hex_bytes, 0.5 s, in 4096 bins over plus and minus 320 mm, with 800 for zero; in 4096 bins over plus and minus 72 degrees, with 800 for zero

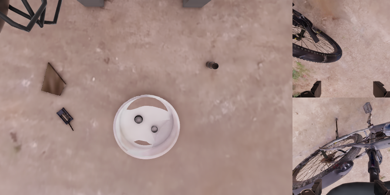R 509 437 530, 20 92 33, -82 -3 58, 88. L -508 431 556, -24 92 32, -82 -1 -58, 88. Camera 1282, 1 98 -18, 100 -1 0

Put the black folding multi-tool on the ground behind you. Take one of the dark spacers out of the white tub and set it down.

8DD4547FD8B0846A430008CABC28457298765B8000
